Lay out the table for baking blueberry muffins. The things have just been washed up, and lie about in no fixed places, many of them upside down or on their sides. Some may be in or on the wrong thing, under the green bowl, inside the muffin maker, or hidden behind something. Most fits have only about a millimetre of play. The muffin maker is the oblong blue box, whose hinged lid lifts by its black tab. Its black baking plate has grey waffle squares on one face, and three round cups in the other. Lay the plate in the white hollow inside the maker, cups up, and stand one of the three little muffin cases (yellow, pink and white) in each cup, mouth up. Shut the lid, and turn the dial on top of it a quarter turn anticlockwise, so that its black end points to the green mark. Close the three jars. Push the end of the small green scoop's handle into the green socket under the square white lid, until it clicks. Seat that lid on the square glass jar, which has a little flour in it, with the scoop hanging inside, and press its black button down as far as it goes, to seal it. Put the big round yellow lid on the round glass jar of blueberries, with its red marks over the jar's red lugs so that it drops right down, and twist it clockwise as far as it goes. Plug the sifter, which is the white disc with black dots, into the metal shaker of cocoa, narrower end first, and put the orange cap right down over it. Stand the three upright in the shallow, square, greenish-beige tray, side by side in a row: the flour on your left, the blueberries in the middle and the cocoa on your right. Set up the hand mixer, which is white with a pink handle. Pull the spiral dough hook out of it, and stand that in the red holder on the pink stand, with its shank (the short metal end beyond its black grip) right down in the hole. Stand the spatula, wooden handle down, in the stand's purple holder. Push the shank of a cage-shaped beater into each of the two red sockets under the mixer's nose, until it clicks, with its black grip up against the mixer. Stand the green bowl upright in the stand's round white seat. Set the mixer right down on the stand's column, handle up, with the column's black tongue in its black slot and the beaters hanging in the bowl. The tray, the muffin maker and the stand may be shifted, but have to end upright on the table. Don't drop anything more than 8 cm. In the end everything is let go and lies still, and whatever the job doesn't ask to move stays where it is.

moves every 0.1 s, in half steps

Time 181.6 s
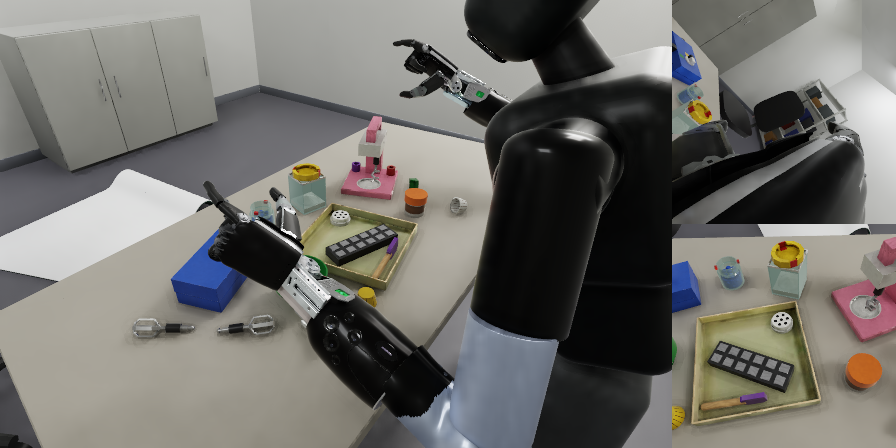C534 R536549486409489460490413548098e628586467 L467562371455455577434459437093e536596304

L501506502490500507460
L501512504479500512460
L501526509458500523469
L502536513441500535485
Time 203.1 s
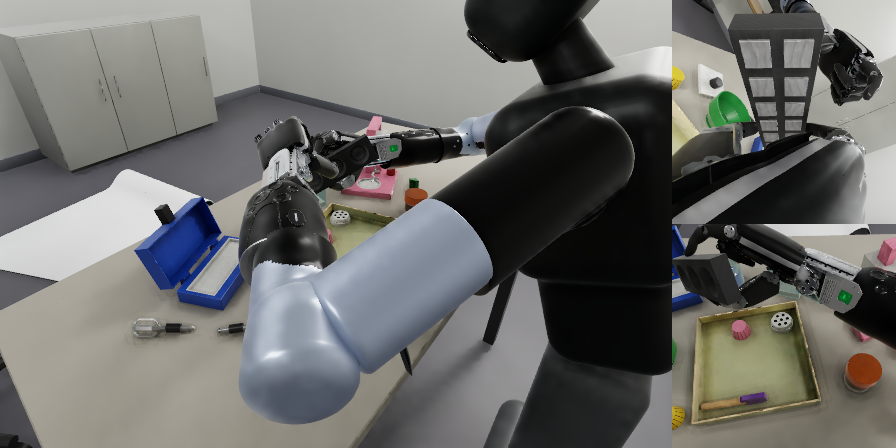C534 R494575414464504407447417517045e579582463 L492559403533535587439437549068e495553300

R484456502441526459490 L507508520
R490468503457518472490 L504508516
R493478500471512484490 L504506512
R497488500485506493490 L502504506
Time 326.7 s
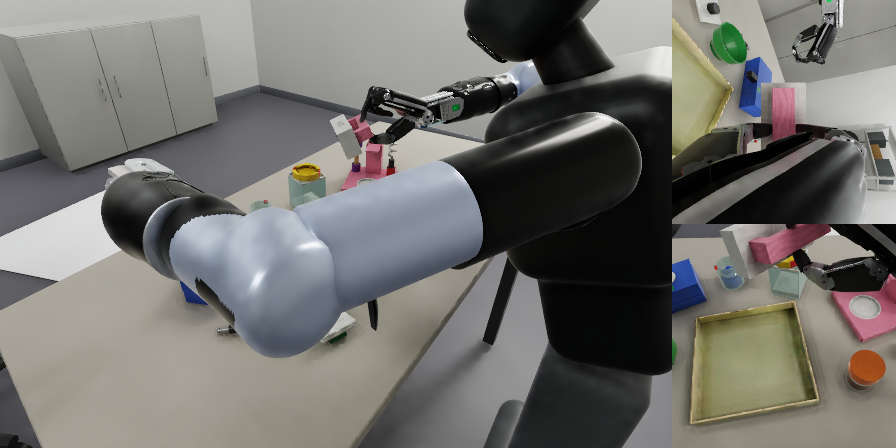C534 R514565437425528440462408505021e608557481 L443580371500596527482474595013e491541305

R500498503 L560436573533498491491
R498500501 L572466586532498489491
L582488596532498487491
L585494601533498488491
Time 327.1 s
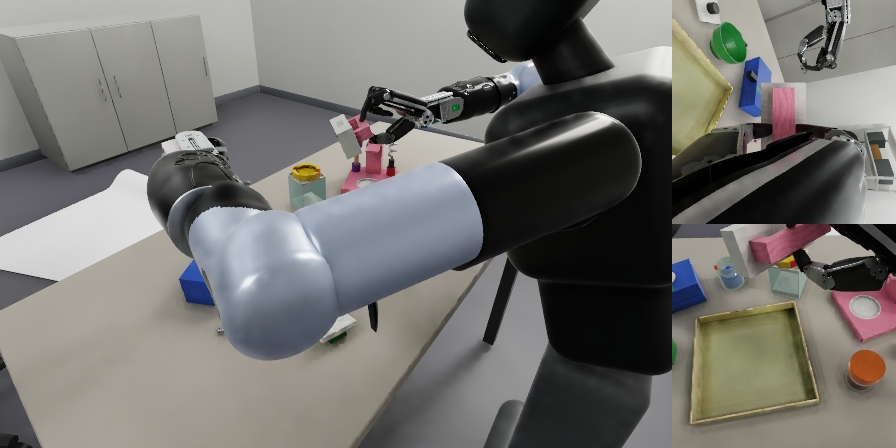C534 R514565437425528440462408505021e608557481 L459571391506585552475451583013e491543306

L589498603533498488491
L588498602533498488491
L587498600533498488491
L588498602533498488491
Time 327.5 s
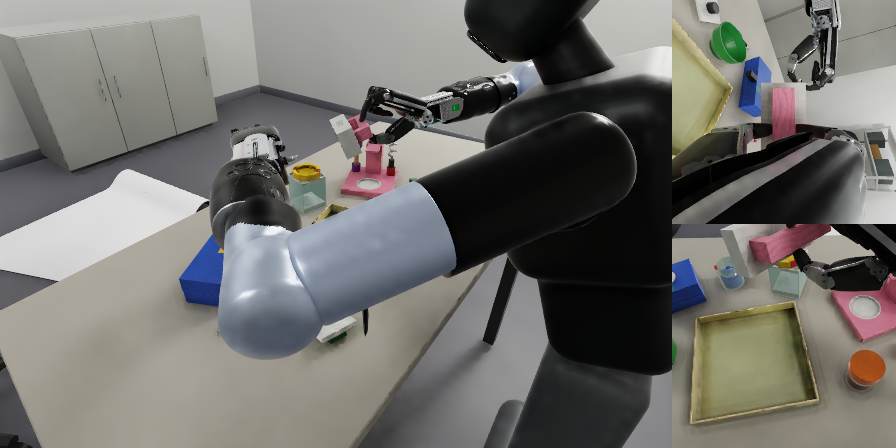C534 R514565437424528441462408505021e608558481 L477571413511569571467435568013e489553313

L582494586527498490491e500566559
L576492571523500494491e506558553
L552490541514500495491
L533490518506500498491
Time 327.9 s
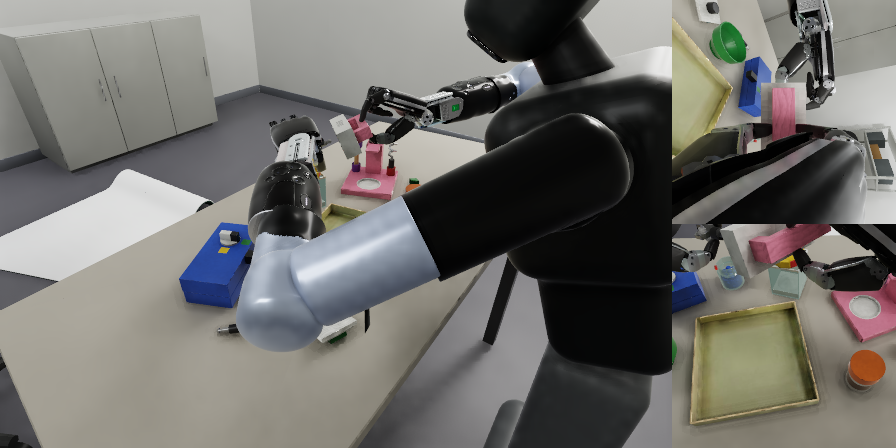C534 R514565437424528441462408505021e608558481 L490571424513559580463428559013e489563322

L513490508
L505494504
L501496502
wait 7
L503502500499500498491
L503502500499500496491
